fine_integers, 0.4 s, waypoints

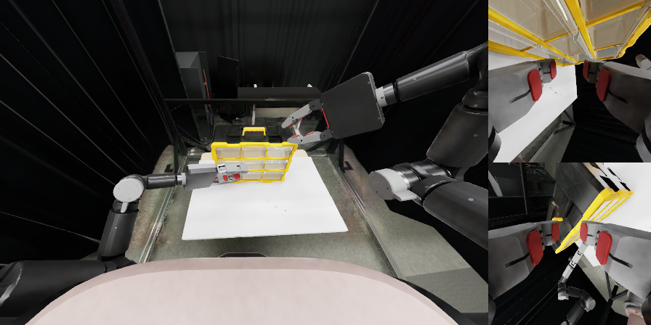R 531 -183 383, 42 58 -70, -60 -39 -69, 48. L 481 2 176, 38 -84 -38, -10 -44 89, 63. Base. Camera 78 -1 714, 66 -1 -75, -1 -100 0
53068,-18279,38304,-21201,10104,-1859,4757,48053,205,17596,19811,1481,4527,6259,0,0,0

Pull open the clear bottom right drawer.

59148,-18349,39937,-21709,5830,-2842,4737,49836,-13552,15648,17508,1191,5722,6247,-9,-18,-1
